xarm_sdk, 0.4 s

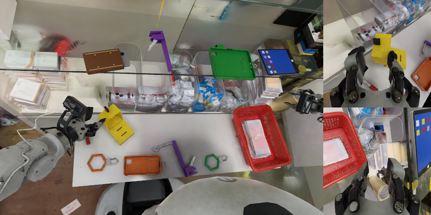R 425 -519 224, 54 42 -73, 84 -19 52, 39. L 373 262 127, 65 -63 -43, -62 -76 18, 46. Camera 139 197 855, 34 -23 -91, -7 -97 22
right.set_servo_cartesian([425.4, -518.5, 224.2, 144.7, -26.8, 95.0])
right.set_gripper_position(276)
left.set_servo_cartesian([372.9, 261.5, 127.2, 156.7, -62.3, -18.3])
left.set_gripper_position(327)

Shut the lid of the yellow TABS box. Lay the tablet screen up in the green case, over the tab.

right.set_servo_cartesian([442.9, -511.5, 224.0, 128.8, -19.8, 102.6])
right.set_gripper_position(269)
left.set_servo_cartesian([374.0, 261.9, 127.7, 156.9, -62.4, -18.5])
left.set_gripper_position(322)
